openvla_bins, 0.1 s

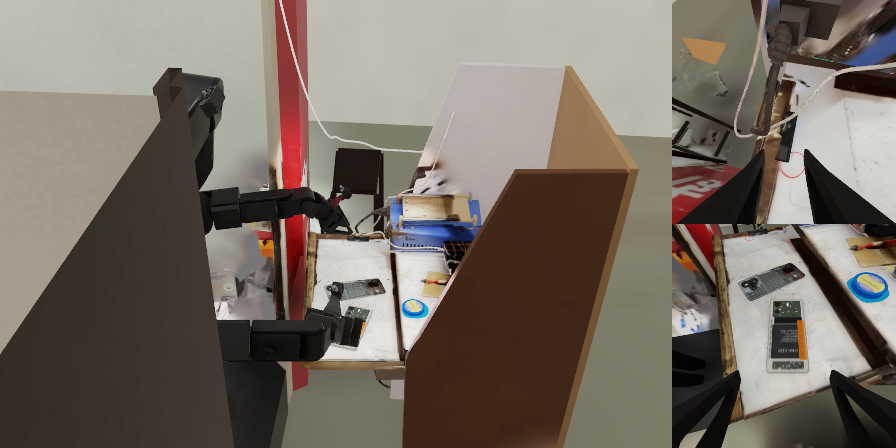R 6 249 1754, 23 12 97, 95 18 -25, 90. L 34 12 2174, 72 47 50, 20 56 -81, 38. Camera 1285, 0 -83 -56

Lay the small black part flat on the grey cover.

128 128 128 128 128 128 230 131 129 129 128 128 126 95
